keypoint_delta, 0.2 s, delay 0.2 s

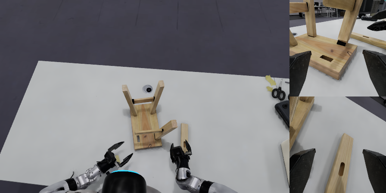R 157 950 293, 2 36 93, 91 -39 14, 57. L -80 950 269, 78 0 62, 62 -4 -78, 63. Camera 1043, 0 87 49, 100 0 0

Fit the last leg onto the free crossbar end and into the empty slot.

R516498529502532481522565466 L500500500503500497497501504
